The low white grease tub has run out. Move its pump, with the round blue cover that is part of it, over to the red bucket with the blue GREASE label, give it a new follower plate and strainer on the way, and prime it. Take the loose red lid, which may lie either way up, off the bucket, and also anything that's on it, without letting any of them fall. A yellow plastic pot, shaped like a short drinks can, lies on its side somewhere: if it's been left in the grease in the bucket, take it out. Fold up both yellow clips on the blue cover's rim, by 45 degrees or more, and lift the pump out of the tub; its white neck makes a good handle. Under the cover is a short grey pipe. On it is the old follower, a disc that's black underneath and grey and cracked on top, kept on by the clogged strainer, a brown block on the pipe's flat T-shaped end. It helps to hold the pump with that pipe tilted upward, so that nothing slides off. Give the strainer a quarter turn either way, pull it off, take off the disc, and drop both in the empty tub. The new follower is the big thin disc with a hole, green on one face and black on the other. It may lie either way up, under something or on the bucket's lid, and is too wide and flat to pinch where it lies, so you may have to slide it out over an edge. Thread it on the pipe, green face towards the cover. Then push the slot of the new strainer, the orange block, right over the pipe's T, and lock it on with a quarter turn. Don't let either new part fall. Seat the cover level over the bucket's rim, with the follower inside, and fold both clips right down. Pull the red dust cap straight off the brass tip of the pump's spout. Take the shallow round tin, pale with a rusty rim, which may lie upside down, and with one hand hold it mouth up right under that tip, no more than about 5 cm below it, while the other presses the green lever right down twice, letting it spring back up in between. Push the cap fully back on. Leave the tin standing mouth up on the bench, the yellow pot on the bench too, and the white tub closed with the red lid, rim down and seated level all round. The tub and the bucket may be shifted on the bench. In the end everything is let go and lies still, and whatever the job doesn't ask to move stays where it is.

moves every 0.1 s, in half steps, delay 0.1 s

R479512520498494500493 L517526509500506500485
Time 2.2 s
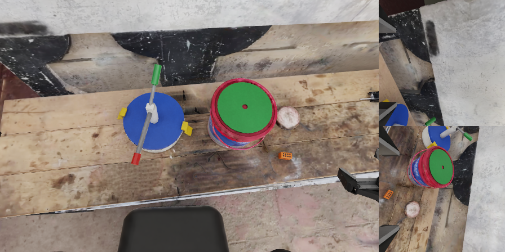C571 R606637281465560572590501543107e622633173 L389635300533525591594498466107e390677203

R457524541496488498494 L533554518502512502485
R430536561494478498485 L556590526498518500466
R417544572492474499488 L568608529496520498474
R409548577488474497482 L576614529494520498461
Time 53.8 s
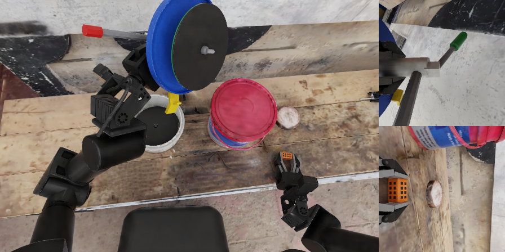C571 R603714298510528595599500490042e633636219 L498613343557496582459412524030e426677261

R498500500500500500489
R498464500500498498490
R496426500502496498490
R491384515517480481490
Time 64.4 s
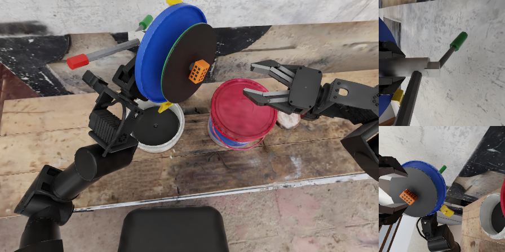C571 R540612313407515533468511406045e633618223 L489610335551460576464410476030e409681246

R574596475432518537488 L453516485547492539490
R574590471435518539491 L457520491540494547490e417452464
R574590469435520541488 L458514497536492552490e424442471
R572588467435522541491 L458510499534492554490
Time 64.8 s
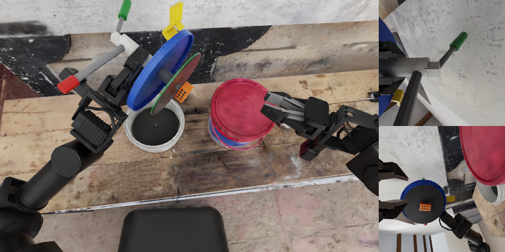C571 R555628307408504540462458417031e632610207 L481613331562454564492415447030e393672238

R570590467435522541490e489482457 L460508497534494556490
R566590469437522541494e492488471 L460504497536494556490
R562590475439524543500 L460504497536494556490
R559598478437524543500 L458500499536494554490
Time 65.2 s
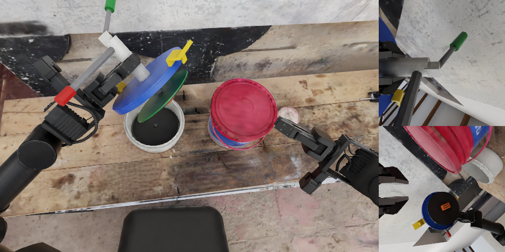C571 R569645301415498553471418451022e631607200 L475616329577467555525435428030e381658234

R547608487437522543500 L458498499536492554490e468442480
R540612495439524543500 L460500497536492554490e474448480
R524594498450518536500 L460498495536494552490
R516576497462514527500 L460498497534494552490
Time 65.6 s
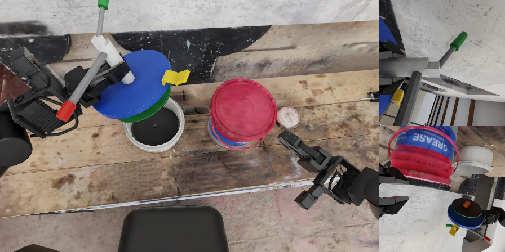C571 R578664300425499566494401491022e632608203 L469618327585486551546470416030e375646230

R508542499481508513500 L464496499531494546490
R500520498492502505500 L468494498529496540490
R498506498 L482492499516498521490
R498504498 L490488503504498506490
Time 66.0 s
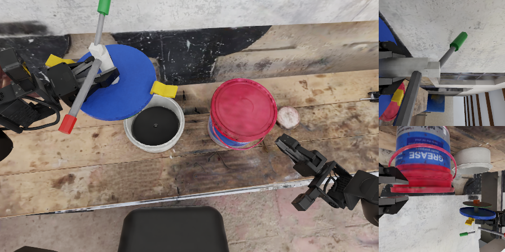C571 R579669300428500569500400499022e632610205 L463619326586501552552499414030e372639227

R498504500 L496492502
R498504500 L496492502
R496504498 L496492502
R496502498 L498492502
R496502498 L498492502
R498504500 L498494502
L498494502
L498492502
R498502498 L498494502
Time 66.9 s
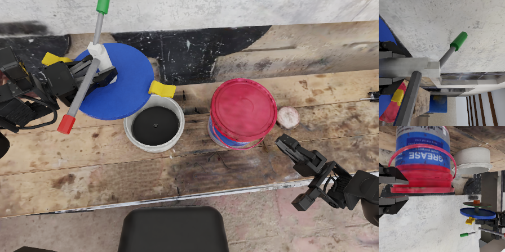C571 R579669300428500569500400500022e632610205 L463619326585501552552499415030e372638227

R498502498 L498496502
R498502500
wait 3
R483504513
R472504526
R464498531
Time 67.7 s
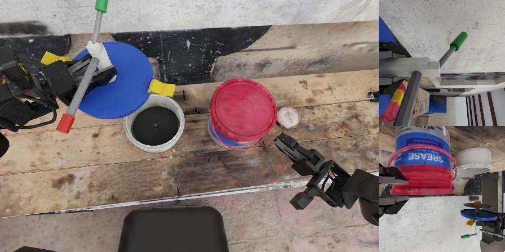C571 R576670302428501569500400501022e633611207 L463618326585500552552499415030e372638227

R466496531
R474496524
R479496518
R489496511502500500478
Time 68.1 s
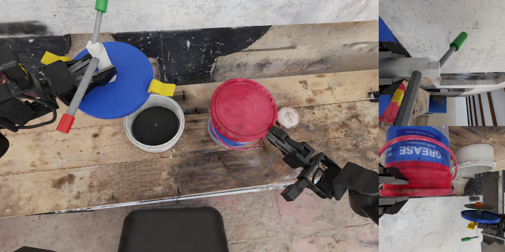C571 R571670307428500569500400501022e633614210 L463618326585500552552499415030e372638227

R494496504502500500478
R498496498500498498485
R498498498500498500487
R498498498500500500487
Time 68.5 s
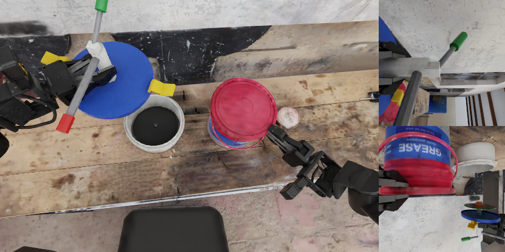C571 R571669307427500569500400500014e633615210 L463618326585500552552499415030e372638227

R500498498500500500487
hold
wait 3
R502486500
R506472498
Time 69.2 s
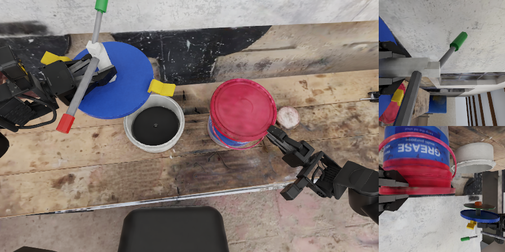C571 R571669307427501569500400501014e633613209 L463618326585500552552499415030e372638227

R504456498
R500448500
R469462484506496504490
R439482466511492509490
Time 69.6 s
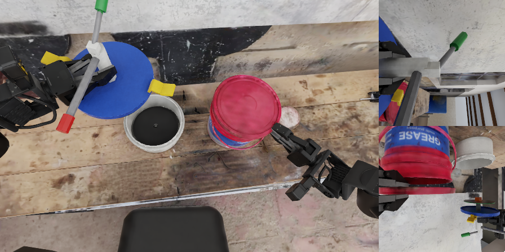C571 R570660306427499568501400499014e633611206 L463618326585500552552499415030e372638227

R408490452509486511490
R394488449509486511490
R385486456509486509490
R381488462506486506490
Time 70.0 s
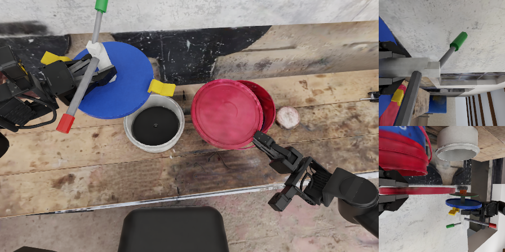C571 R551658297422489561507401492014e633614209 L463618326585500552552499415030e372638227

R380500477506490500490
R379512485504492498490
R382528499500496498490
R384540508498502498490
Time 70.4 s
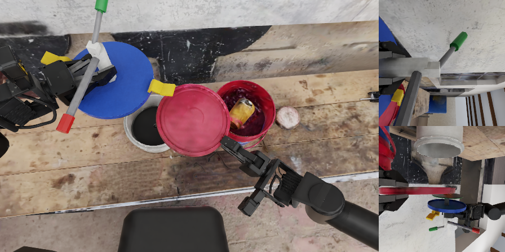C571 R528661295419490558504401489014e633627219 L463618326585500552552499415030e372638227

R393554518494508498490
R397562519490512501490
R405572523488516499490
R409578521484518499490
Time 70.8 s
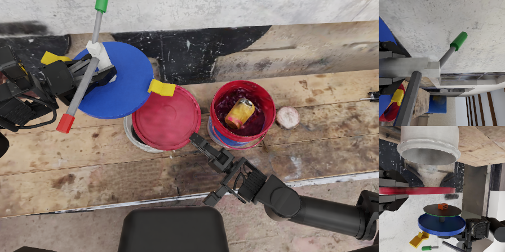C571 R508674301425496566500400494014e626649235 L463618326585500552552499415030e372638227

R437572513488514501490
R458560503492506503490
R482536501e477522518
R492510501e491504513
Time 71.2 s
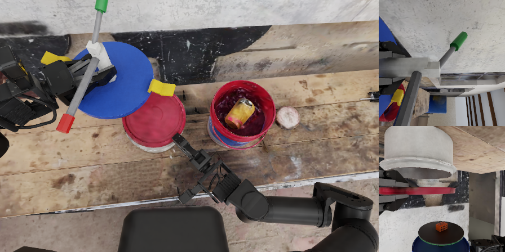C571 R499686303430500571500400501014e617663242 L463618326585500552552499415030e372638227

R498496500
R500496500
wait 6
R500512502498502496490
R498526504496502494490
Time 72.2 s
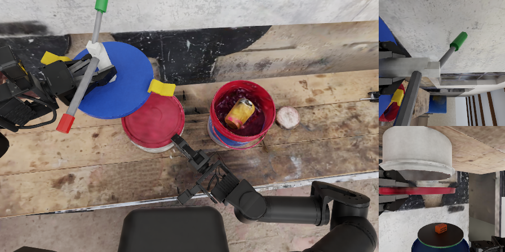C571 R499686303430501571499400501014e616664243 L463618326585500552552499415030e372638227

R496530502496500496490
R498530502
R498528500
R498528498
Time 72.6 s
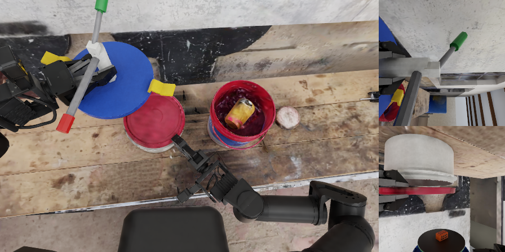C571 R499691304430503572497400502014e615665244 L463618326585500552552499415030e372638227

R498516496
R498508496
R498504498
R498502498
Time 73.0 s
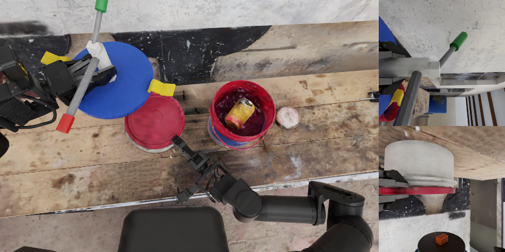C571 R499693304430503571497400502014e614666244 L463618326585500552552499415030e372638227

R498502498
R498502498
R498502498
R498502498
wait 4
R500500500500500500514
R500500500500500500507
R500500500500500500505
hold
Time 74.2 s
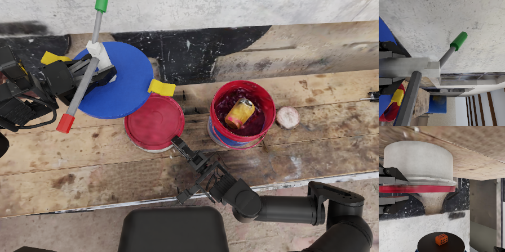C571 R499693304430503571497400502021e615666243 L463618326585500552552499415030e372638227

hold
hold
R513500487
R528498472
R542492467483492485510
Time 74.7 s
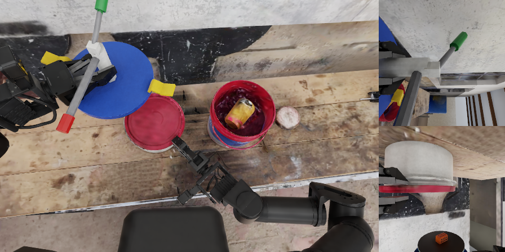C571 R501693301430503571498400502021e618661242 L463618326585500552552499415030e372638227

R546486471468484470510
R553450490461482461523
R554430498455480453518
R560394504460484449529
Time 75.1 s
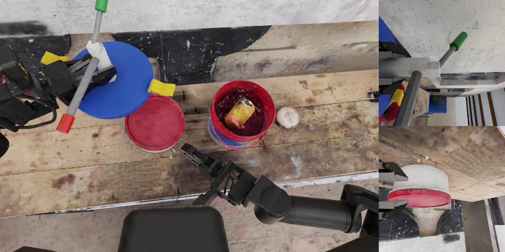C571 R511690294428546552468412534043e627645238 L463618326585500552552499415030e372638227

R571374507466486444520
R579368516472492446528
R588370530480498447519
R596396555486504451520
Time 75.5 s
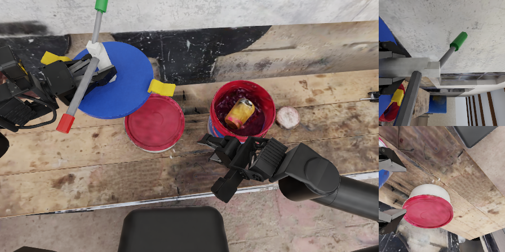C571 R528670294453584528434446552075e629629240 L463618326585500552552499415030e372638227

R600418575491508455511
R597458593493510460508
R590486604495510464500
R570508583494510472500
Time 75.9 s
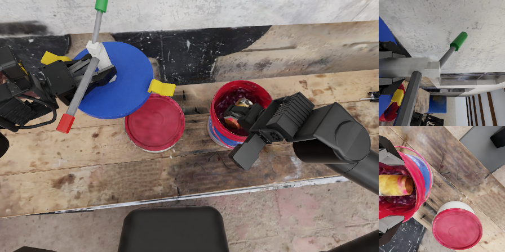C571 R548660311483596524424472559087e626626248 L463618326585500552552499415030e372638227

R549512565497506480500
R524508532499502490500e493488513
R507504510e498486502
R504498502
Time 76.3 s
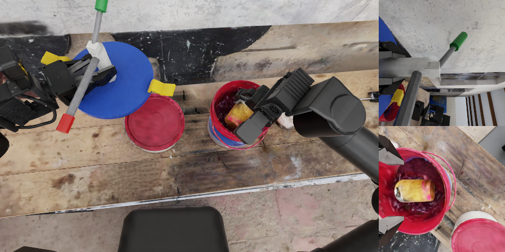C571 R554662319492597523424479561087e623625253 L463618326585500552552499415030e372638227

hold
hold
hold
R498526506
R495554512
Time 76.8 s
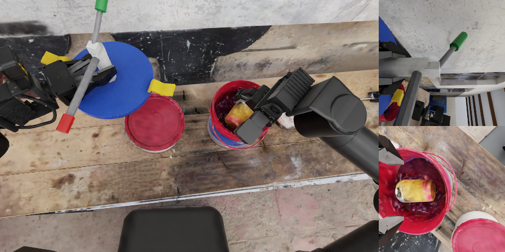C571 R554663320492597524424478561087e623626253 L463618326585500552552499415030e372638227

R493576515
R493580515
R493576513
R493570511
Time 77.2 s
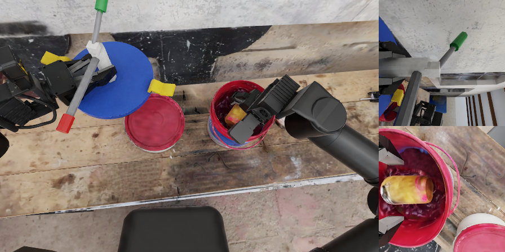C571 R553677324492597524424478561087e622629254 L463618326585500552552499415030e372638227

R494542504
R498518498
hold
hold
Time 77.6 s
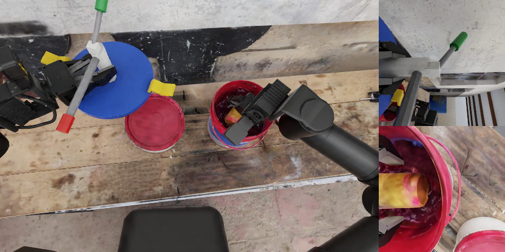C571 R552682324492597523424479561087e621631255 L463618326585500552552499415030e372638227

R500502500498500500463
R500502500498500500463
R498502498500500500472
R498502498500500500487
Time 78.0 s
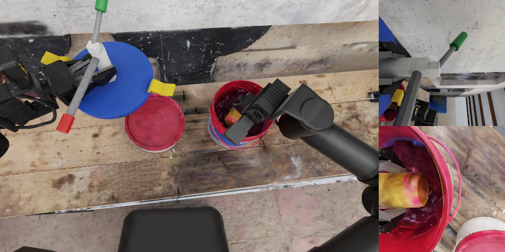C571 R552682324492597523424479562064e621631256 L463618326585500552552499415030e372638227

R498502498500500500487
R500502498500500500487
R500466498
R500430498
R498394506
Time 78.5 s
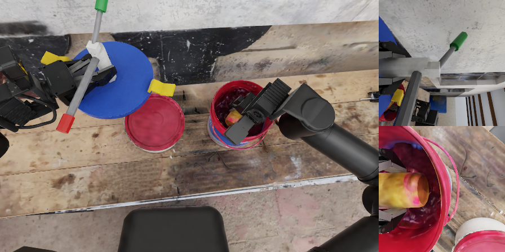C571 R552677323492597521424480562064e621629256 L463618326585500552552499415030e372638227

R499384508
R528392528511518507490
R557404546517534515490
R595440559517554519490e529476454 L534504502502496498490
